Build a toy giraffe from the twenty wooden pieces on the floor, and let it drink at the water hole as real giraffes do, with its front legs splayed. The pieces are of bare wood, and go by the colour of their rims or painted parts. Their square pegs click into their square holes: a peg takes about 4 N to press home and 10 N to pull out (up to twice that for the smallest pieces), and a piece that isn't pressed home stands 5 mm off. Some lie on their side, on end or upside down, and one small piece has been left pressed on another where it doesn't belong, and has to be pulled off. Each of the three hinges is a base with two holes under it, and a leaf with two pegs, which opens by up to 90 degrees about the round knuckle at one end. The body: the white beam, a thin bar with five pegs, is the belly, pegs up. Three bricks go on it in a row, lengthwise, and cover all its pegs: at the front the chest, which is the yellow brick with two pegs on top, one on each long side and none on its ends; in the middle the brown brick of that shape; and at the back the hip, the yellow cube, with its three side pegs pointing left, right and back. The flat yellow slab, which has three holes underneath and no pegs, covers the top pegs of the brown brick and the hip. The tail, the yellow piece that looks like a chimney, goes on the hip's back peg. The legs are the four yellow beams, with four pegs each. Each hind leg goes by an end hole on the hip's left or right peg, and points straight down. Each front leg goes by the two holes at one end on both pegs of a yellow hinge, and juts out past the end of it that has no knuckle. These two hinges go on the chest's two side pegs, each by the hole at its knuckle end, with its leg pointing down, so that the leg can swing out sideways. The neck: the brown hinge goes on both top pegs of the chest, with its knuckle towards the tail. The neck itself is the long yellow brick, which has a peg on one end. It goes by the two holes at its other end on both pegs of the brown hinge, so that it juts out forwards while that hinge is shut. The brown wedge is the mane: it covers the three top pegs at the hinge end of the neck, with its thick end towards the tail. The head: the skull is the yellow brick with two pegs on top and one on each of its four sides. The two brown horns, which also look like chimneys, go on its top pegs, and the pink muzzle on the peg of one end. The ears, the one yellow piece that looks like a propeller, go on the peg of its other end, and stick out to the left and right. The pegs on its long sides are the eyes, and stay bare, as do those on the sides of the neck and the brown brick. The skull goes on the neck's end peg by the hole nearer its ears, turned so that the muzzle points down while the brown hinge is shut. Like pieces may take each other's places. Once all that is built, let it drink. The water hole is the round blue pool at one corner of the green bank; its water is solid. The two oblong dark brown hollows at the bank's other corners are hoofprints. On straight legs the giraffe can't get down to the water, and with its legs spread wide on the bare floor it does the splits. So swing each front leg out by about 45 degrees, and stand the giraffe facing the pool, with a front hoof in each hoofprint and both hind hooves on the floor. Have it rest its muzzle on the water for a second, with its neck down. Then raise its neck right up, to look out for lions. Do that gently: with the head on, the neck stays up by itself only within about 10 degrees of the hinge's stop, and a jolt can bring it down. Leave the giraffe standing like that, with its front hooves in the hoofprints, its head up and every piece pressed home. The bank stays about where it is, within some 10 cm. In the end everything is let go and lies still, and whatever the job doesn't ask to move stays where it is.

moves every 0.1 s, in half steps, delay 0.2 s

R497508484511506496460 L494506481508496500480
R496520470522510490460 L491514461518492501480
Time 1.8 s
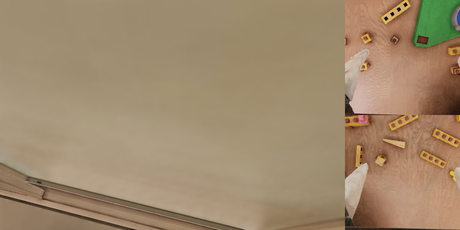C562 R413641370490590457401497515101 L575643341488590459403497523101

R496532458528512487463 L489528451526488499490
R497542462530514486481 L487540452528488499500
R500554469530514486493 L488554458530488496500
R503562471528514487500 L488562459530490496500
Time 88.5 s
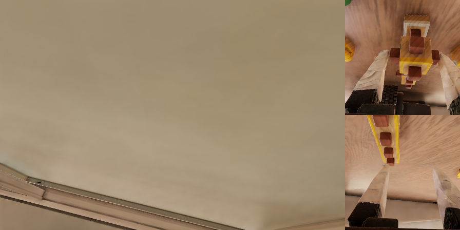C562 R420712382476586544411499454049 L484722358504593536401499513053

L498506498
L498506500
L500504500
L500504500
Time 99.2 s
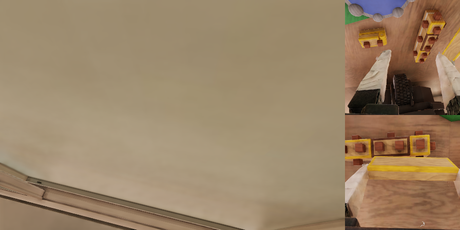C562 R476711362566575494480509402095 L501697343479593530403477504049

R553498466491498443490 L494520513
R552506472491498443490 L499518506
R554506475491496443490 L501510504
R545506481493496454490
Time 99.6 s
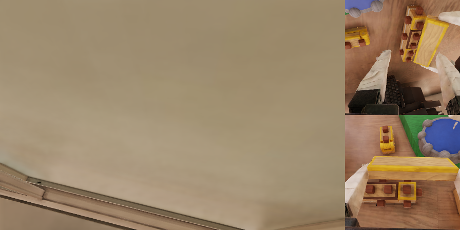C562 R487707354591540492488509401095 L497697346471591528405469501049

R538504487495498464490
R523500494499498482490
R510502500
R504498501
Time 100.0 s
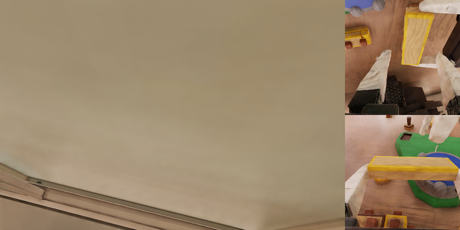C562 R494707350599511493492507401095 L497698347471591528405469502049

R504498499
R504496499
R504496499
hold
hold
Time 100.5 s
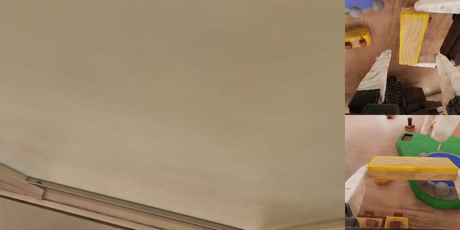C562 R495707351599510494493508401095 L497698347471591528405469502049

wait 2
L502512512500502498500
L504522522
L506520521
L503520516
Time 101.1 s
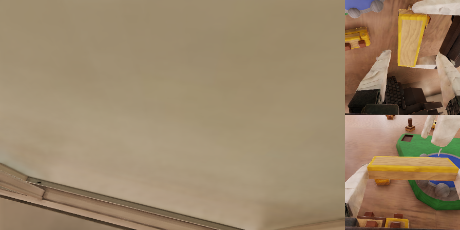C562 R495707351599510494493508401095 L496699347471591528405469502049

L500520512
L498520509
L497514505
L497512505
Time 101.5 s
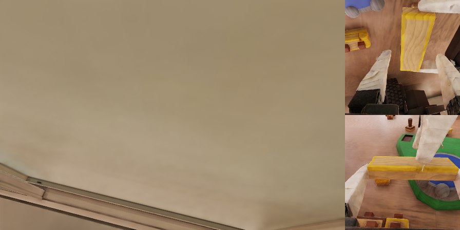C562 R495707351599510494493508401095 L497702350472592528405470503049

L497512505
L499514504
L499514506
L499512506
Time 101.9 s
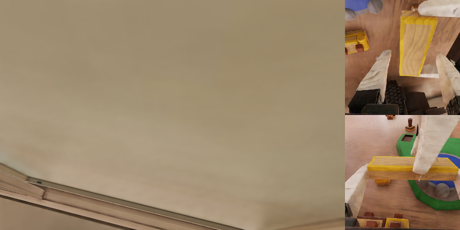C562 R495707351599510494493508401095 L496705350472592528405470503049

L499508504500502500460
L498504502500502500460
L500502500500500500466
L500500500500500500469
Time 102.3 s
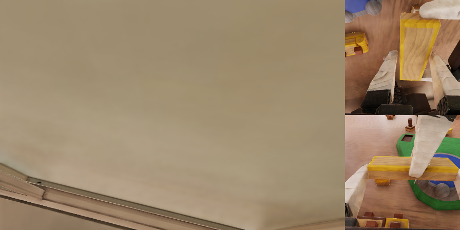C562 R495707351599510494493508401095 L495706351472592528405470503032

L500500500500500500469
L500500500500500500469
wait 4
R500500500500500500514
R500502500500500500507
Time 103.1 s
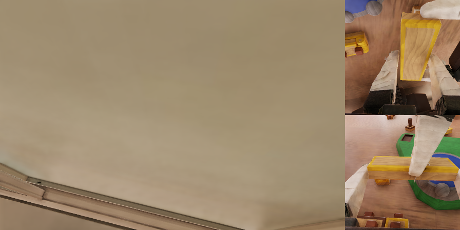C562 R495707351599510494493508401095 L495706351472592528405470504031

R482500501500500500506
R463500499
R439500501
R425500502501502504500
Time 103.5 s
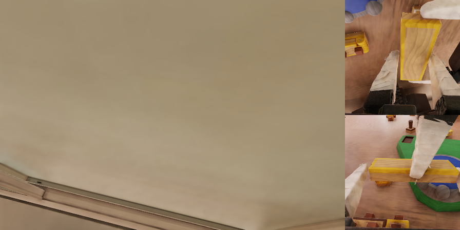C562 R494707351599509494493508401100 L495706351472592528405470503031

R414504506500502512500 L488502514497502493490
R410510511501500518500 L475502531493504483490
R403518512504502524500 L457504565491510473490
R397522513504502530500 L447510585487516466490
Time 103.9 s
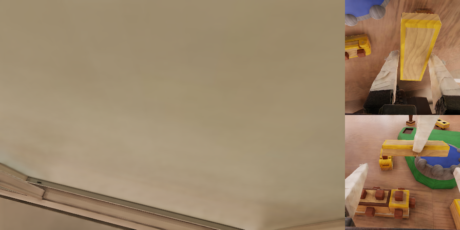C562 R481707353599513494493507400100 L495707351477594525403475504031

R395526518504502532500 L452522580491516471490
R395526518504502532500 L462532570496514478490
R398526519504502532500 L485540541499508486490
R398526519504502534500 L499540518501502494490
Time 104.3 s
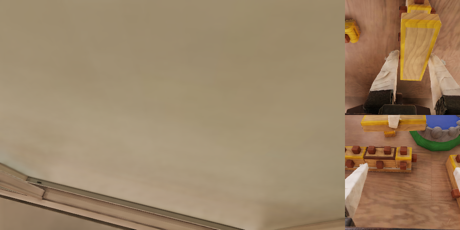C562 R462712356595531494492506401100 L486709362497598518401495512031

R415520516503500528500 L505524505
R435514512502500520500 L504510501
R465506507502502510500
R486502503
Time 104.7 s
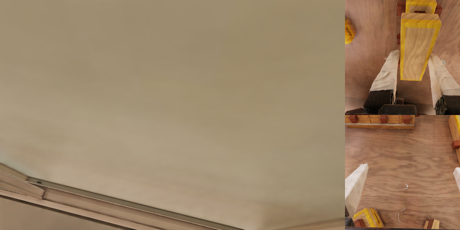C562 R445717360587549494490506401100 L485715365503598518401500513031

R494500501
R496500501
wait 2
L496504501501498508490
L492508501503496514490
L500506500501498508490
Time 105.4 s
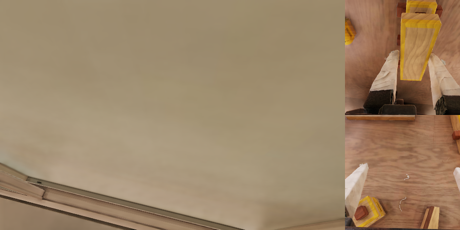C562 R442717360586551494490506401100 L485715365501598518401499513031

L506508499
L504510499
L504510501
L504508499
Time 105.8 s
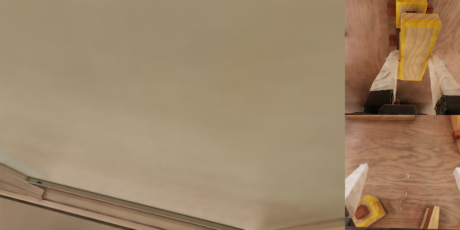C562 R442717360585552494489506401100 L483716366495598519401493512031

L504506501
L504504501
L504504501
L502504500
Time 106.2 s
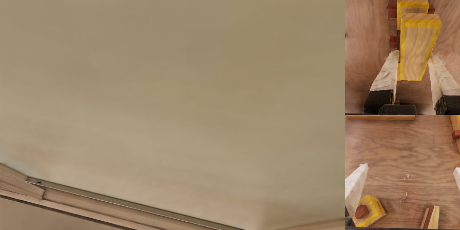C562 R442717360585552494489506401100 L484717366495598519401493512031

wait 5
L504496499
L506494499
L504496499
L499500496
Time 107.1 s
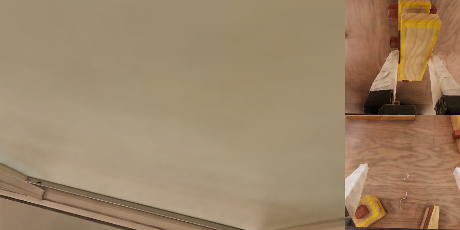C562 R442717360585552494489506401100 L484717366496598519401493512031

L499502496
L500502498
L500502498
L500502498
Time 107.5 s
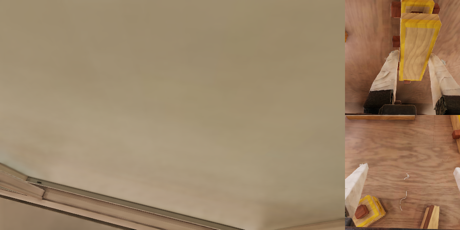C562 R442717360585552494489506401100 L485717366496598519401493512031

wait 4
L498502498
hold
L498504500
L498504500
L500506500
L500506500
L500504500
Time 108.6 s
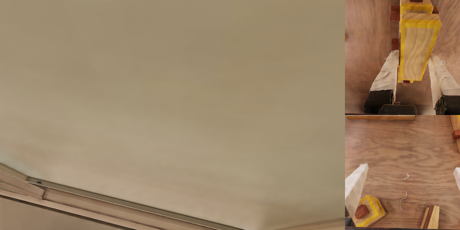C562 R442717360585552494489506401100 L484718366495598519401493512031

L502506502
L502510502
L502512502
L502512502
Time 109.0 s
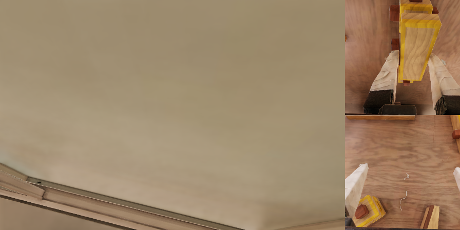C562 R442717360585552494489506401100 L484718366495598519401493512031

L502512500
L502512500
L502512502
L502512502
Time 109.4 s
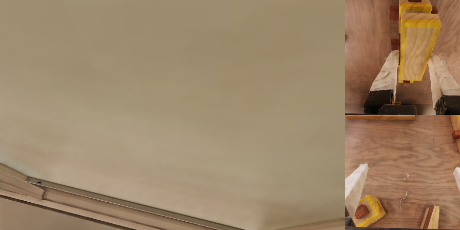C562 R442717360585552494489506401100 L484718366495598519401493513031

L502512502
L502512500
L504512499
L502512502
L502512502
L504512499
L502512500
L502512502
L502496500
L500482500
L498478498
L498478498
L498484498
L500492500
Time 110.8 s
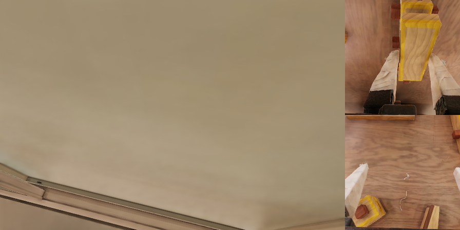C562 R442717360585552494489506401100 L484716366496598519401493512031

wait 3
L504504501
L506508501
L508512500499502496490
L506510501
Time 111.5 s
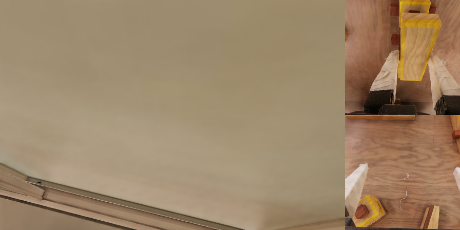C562 R442717360585552494489506401100 L484715366496598519401493512031

L504512501
L502512500
L500510500
L500508500
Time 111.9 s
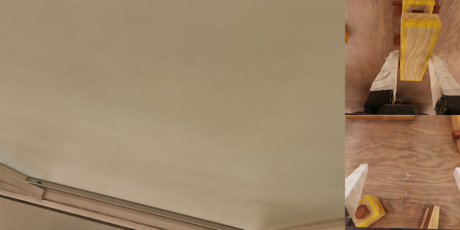C562 R442717360585552494489506401100 L485716366497598519401495512031

L498504500
hold
hold
hold
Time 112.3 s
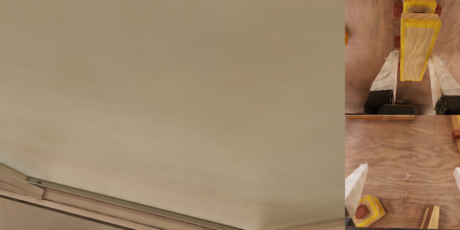C562 R442717360585552494489506401100 L485717366497598519401495513031

hold
L500498498
L499492496
L497494496
L500500498
hold
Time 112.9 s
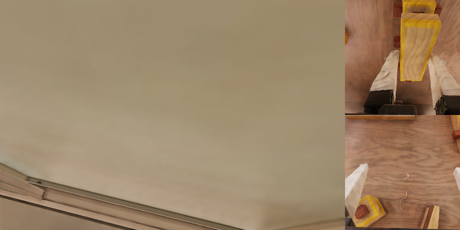C562 R442717360585552494489506401100 L485717366497598519401495513031

L500502498
L498502498
L498504498
hold
hold
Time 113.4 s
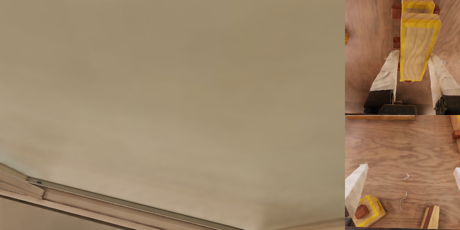C562 R442717360585552494489506401100 L485717366497598519401495513031

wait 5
L500502500
L500504500
L500504502
L500504502
